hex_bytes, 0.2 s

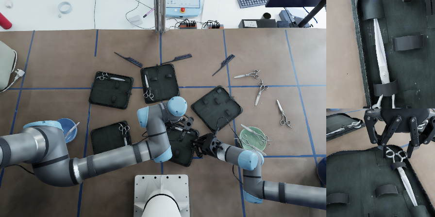R 163 1023 134, -63 69 34, 49 1 87, 0. L 34 1026 228, -9 100 -1, -47 -5 -88, 56. Camera 1041, 1 96 29, 100 -1 0

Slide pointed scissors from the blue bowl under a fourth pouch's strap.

800800800800800800FFD7FE8008078008008003B0
